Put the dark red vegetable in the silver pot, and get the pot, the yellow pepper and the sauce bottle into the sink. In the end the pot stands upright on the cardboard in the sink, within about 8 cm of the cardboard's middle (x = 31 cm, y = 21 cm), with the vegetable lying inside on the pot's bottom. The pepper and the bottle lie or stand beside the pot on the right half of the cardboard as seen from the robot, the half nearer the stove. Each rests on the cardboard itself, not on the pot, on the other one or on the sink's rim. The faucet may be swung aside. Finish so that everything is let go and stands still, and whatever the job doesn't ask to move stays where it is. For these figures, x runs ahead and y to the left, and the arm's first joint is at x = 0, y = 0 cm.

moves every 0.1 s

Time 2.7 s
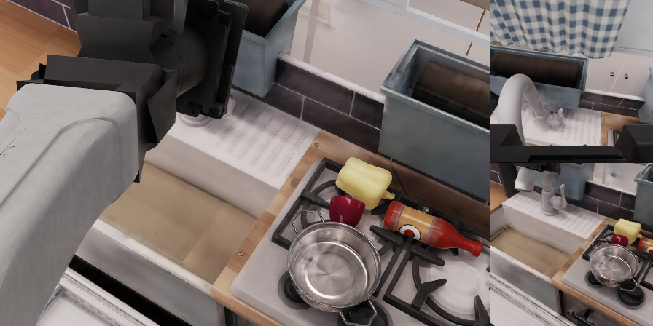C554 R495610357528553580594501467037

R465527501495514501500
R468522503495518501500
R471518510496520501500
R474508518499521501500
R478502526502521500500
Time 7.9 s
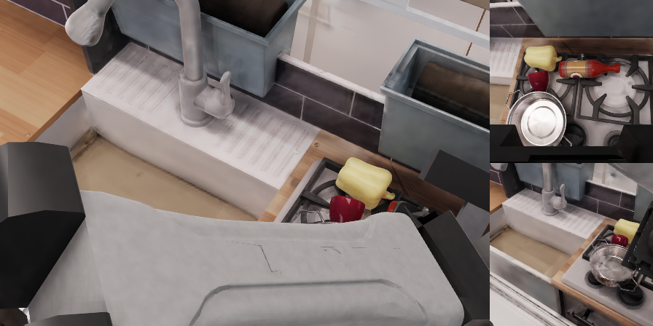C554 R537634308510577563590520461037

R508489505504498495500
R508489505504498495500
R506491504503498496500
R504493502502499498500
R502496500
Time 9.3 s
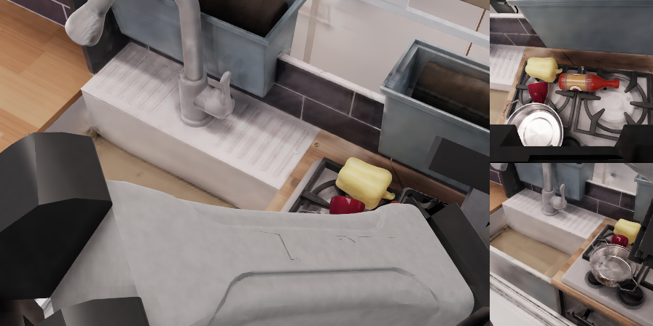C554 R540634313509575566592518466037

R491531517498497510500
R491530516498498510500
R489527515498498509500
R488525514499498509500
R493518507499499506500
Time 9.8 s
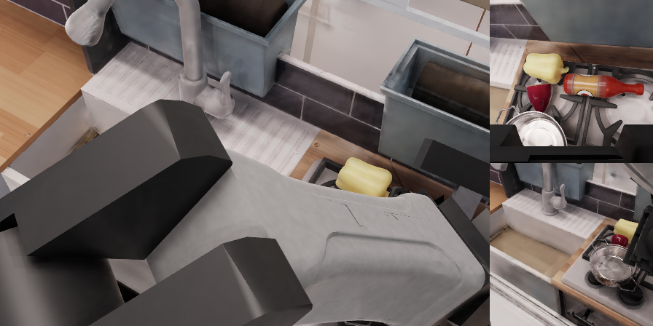C554 R538642318502576565592524470037

R496513501499500505500
R497509499499501504500
R497508500499500503500
R496508501499500503500
R496508501499500503500
R496508501499500503500
R496508501499500503500
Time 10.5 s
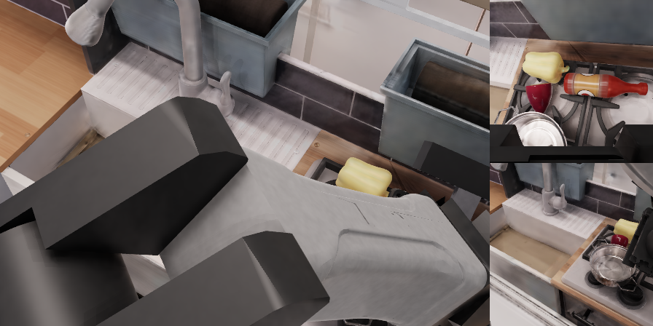C554 R538643318501576565592525470037

R496508500499500503500
R497505500
R498503500
R499501500
hold
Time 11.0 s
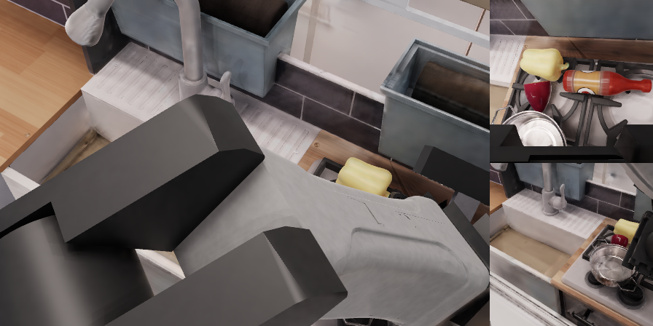C554 R538645318499576565591527470037

hold
hold
R499501500500500500464
R499501500500500500464
R499501500500500500478
hold
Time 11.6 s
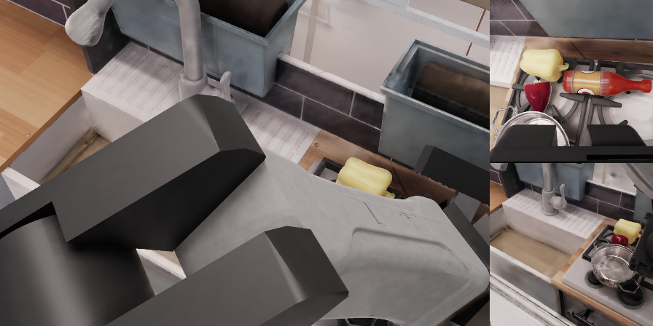C554 R538645318499576565591527469003

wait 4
R498498501
R497496502
R496487503
R494478503499500499497
R483474507498500499497
R477472513499500497497
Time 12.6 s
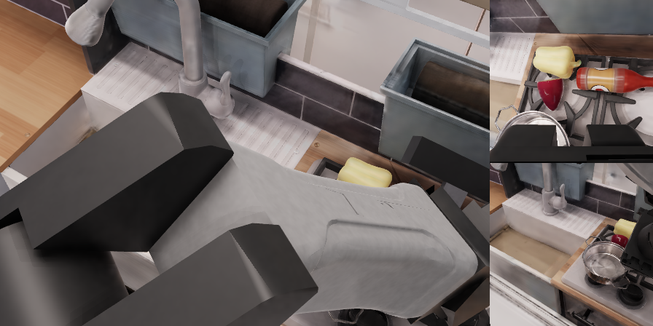C554 R533642320496577563591529470004

R463478526501501496497
R449489532501502497497
R438504536499504500497
R437511536498506500497
R440520534497508501497
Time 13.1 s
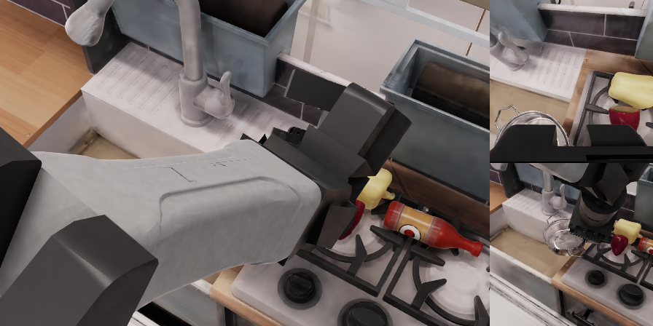C554 R510640338496575566595523479004

R443527532496510501497
R446532530496510500497
R448538528494510500497
R451540529495509500497
R455538536497508499497
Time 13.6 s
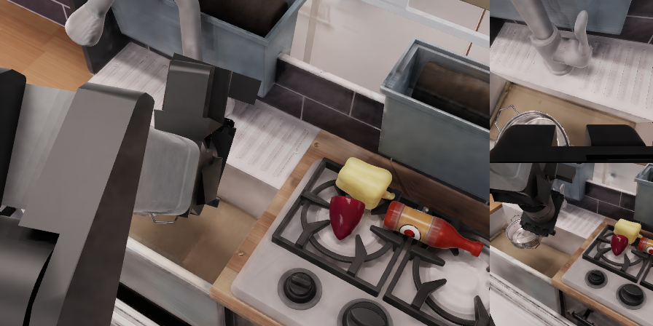C554 R485652353495575566596523481004

R461542534497508499497
R466543537497507499497
R478539532499506499497
R486536526500505499497
R496527517500505499497
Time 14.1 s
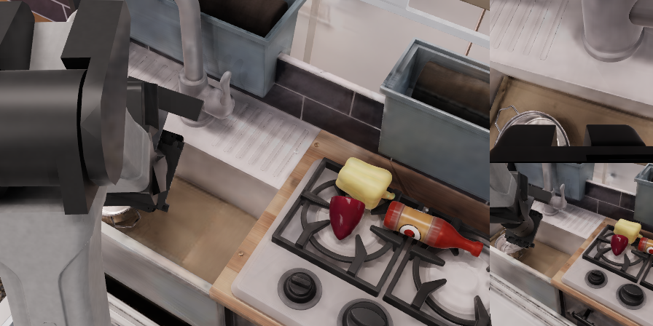C554 R469672363496579561595522479004

R499520513501504499497
R503508511502503499497
R505501509501501499497
R505501505
R504501505
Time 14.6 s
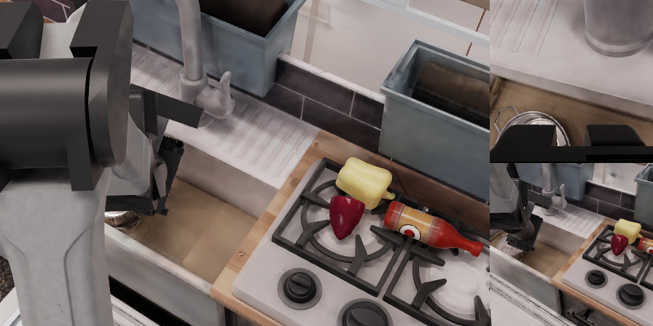C554 R469677365496579562595522477004

R503501505
R503501504
R503501504
R503501503
R503501501
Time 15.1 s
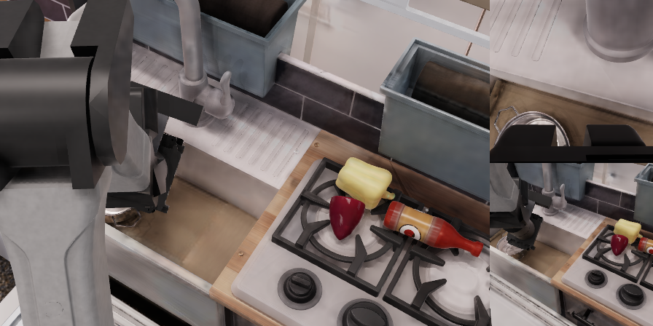C554 R469677365496579562595522477004

R503501500
R503501500
R502501500
R502501500
R502501500
R502501500
R504500496500502499540
R505500493499504499540
R506490491499505499540
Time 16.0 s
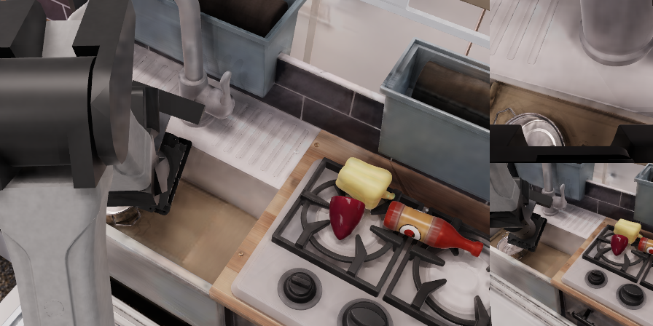C554 R470678365498579561595521476042

R505479491499505500527
R514460487501513501509
R524444485505521502505
R537437483507531502500
R545440480507537503500
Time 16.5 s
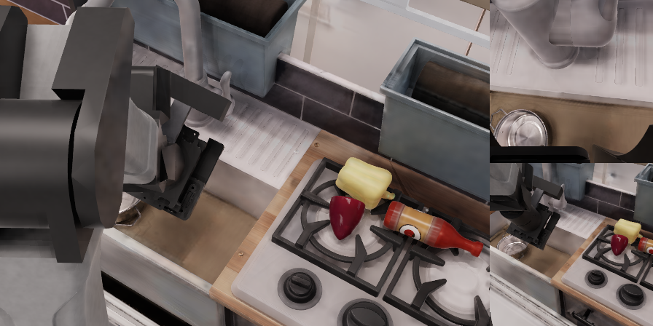C554 R477666359509582557590518460059

R552444481506540505500
R555446484507542506500
R556448485508542507500
R556446489510541507500
R558445491512541507500
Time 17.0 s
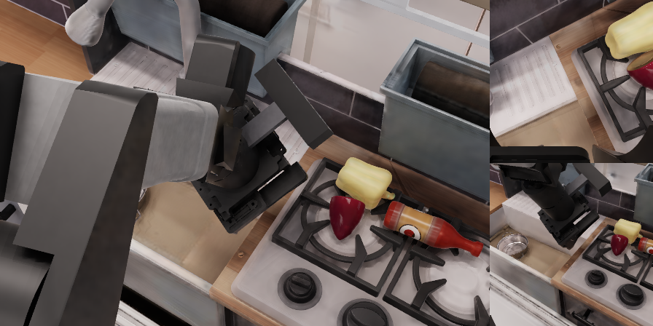C554 R502648345533585541551520416059

R558447490512541507500
R557452489512540507500
R556455489512539508500
R557458489512538507500
R557461491513537507500
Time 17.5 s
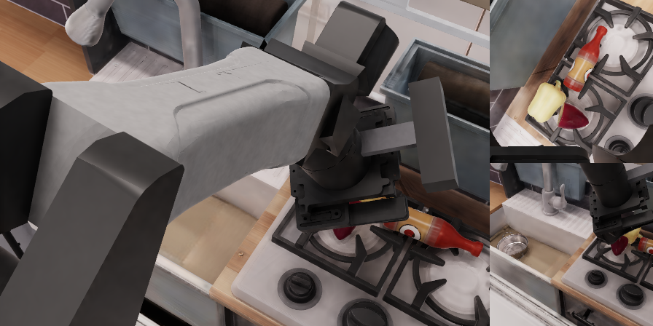C554 R524635337542588524504525403059

R552473494512533506500
R545485495510529506500
R531499500508521505500
R523507504507515504500
R511505508506509502500
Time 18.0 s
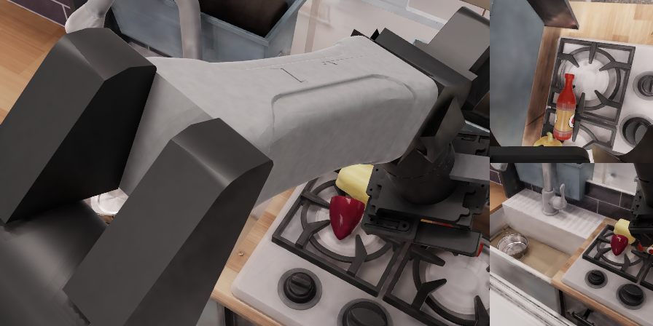C554 R543633332543589512467528410059

R505498509506505501500
R502491510506503499500
R502490510506502499500
R501490510506502499500
R501491510506501499500
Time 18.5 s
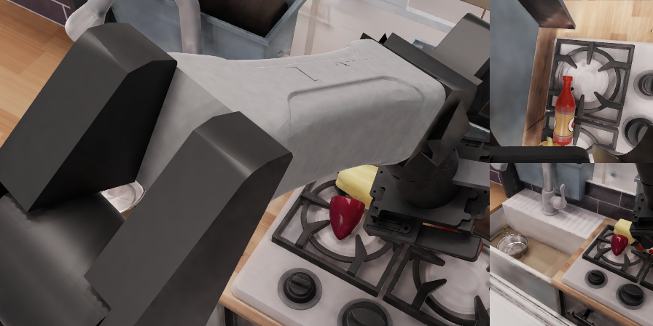C554 R544633332543590512464529411059

R500492509505501499500
R499493506504500499500
R499494504
R500494502
R499495501
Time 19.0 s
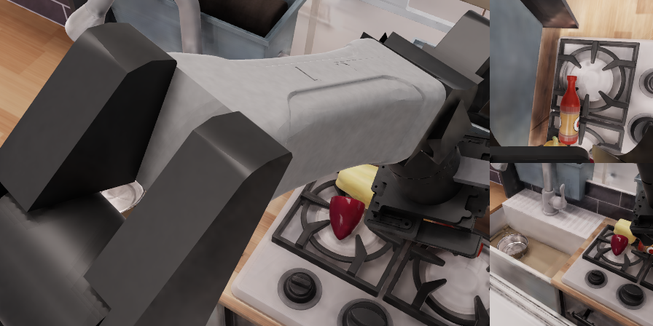C554 R544633334543589514463532413059

R500495500
R500496500
hold
hold
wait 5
R504509500499501501500
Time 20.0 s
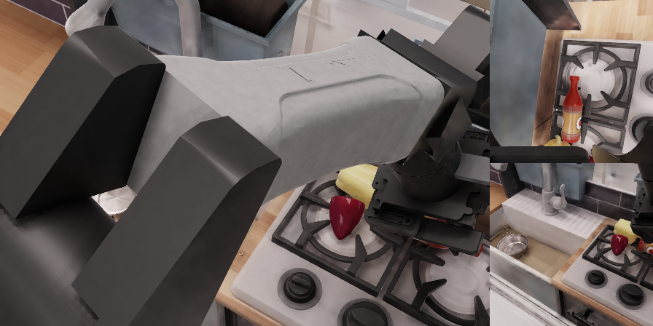C554 R544631334544588515463533413059

R508516500498502501500
R510524500496503502500
R510533499495504504500
R511536498494505504500
R513533498495506502500
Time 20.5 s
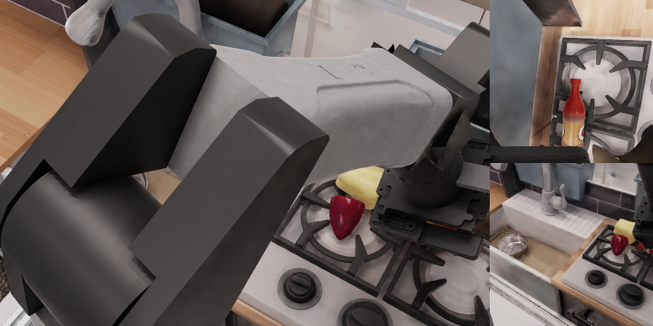C554 R547638336543589514462532413059

R513529497495505502500
R513527497495505501500
R510520496496504501500
R508514495496504501500
R507510495497503500500
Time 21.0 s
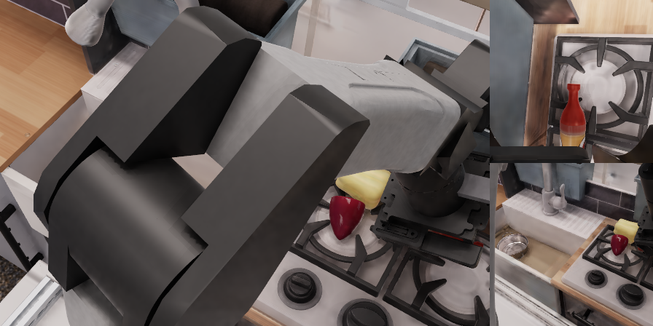C554 R548643336542590512459530414059

R506510495497503500500
R505511495496503501500
R504511494496503501500
R504509495497502501500
R502506496
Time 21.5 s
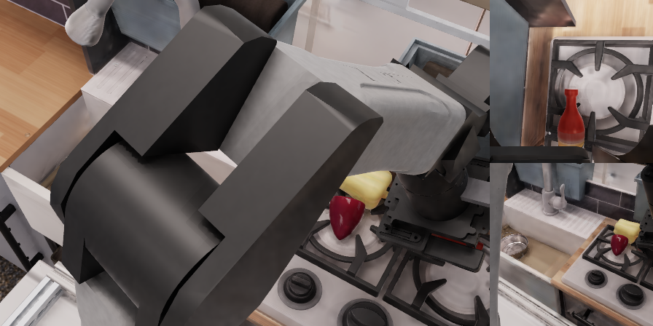C554 R550645335542590509457528414059

R501503498
hold
hold
hold
hold
R499500500500500500460
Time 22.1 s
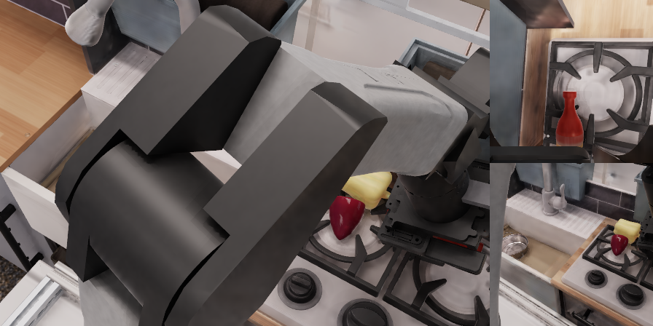C554 R550646335542590508457528414052

R499500500500500500460
R499500500500500500471
R499500500500500500487
R499500500500500500488
R499500500500500500488
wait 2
R499497500
R498495500500498500490
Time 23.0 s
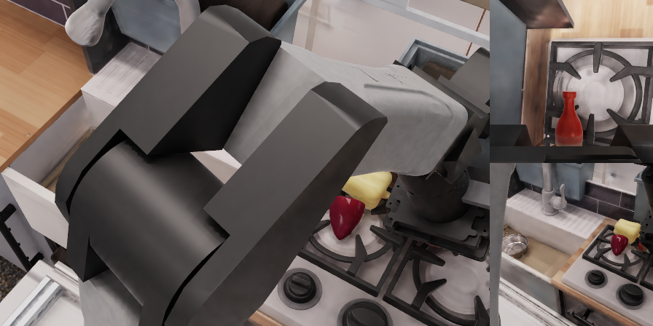C554 R550646335542590508457528414028

R496486499
R493478497501496500490
R482471494500491500490
R470466491499485500490
R456465492498474499490
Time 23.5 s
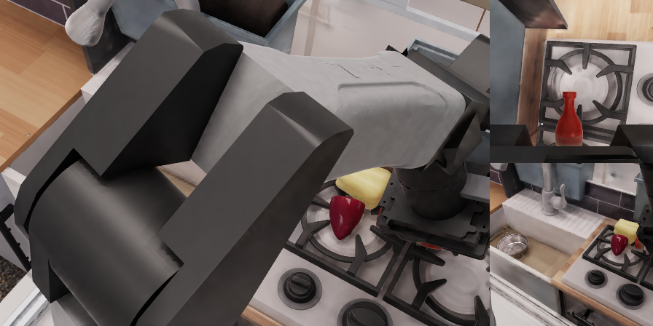C554 R547640332540591506459524412028

R441470492496464499490
R428483499495457499490
R424493505495455498490
R424505510495455496490
R427513513495456495490
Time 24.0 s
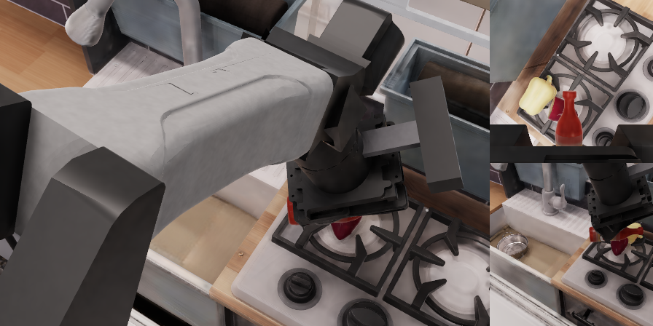C554 R522633332538590520505520402028

R429523514496457496490
R429532514496458498490
R433539512496459500490
R436543512495460501490
R441553509492461503490
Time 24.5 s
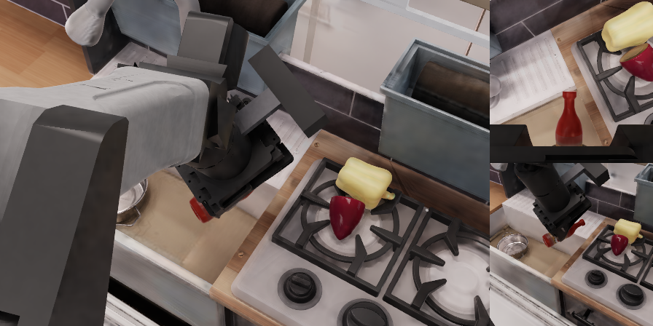C554 R494645344526588539560516422028

R444559505490462505490
R452557507491466506490
R459552510492469506490
R468548508494474506490
R474544511496478505490
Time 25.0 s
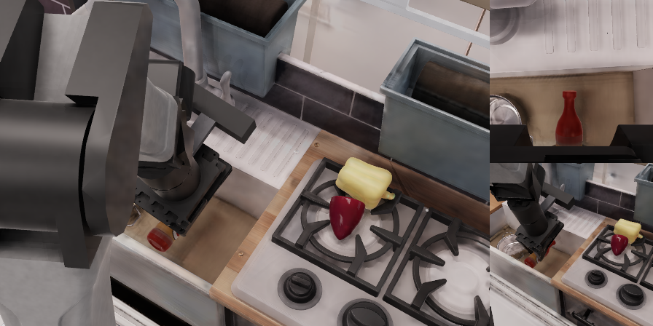C554 R480669348508594534583512446028

R481532509499484504490
R485524505500488503490
R494511503501494502490
R502504503501498501490
R502502503
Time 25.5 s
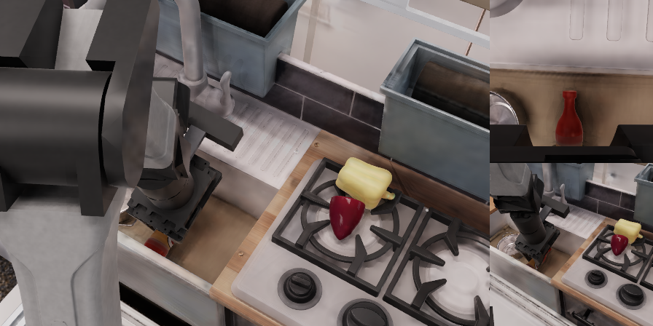C554 R477676350504594534587513453028

R499502503
R499502503
R499502502
R499502502
R499502502
R499502501
R499502501
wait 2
